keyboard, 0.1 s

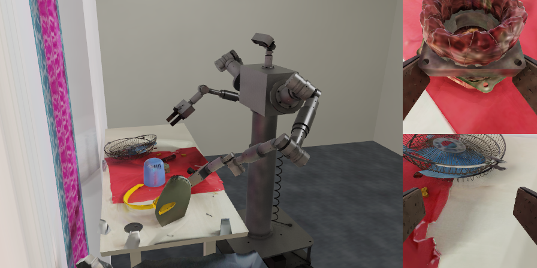R -193 712 2177, -73 63 -28, -37 -1 93, 78. L -83 838 1579, -70 64 33, 43 1 90, 71. Camera 876, 0 34 94, 100 0 0

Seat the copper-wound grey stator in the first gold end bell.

L> d3 w3 e1 x40
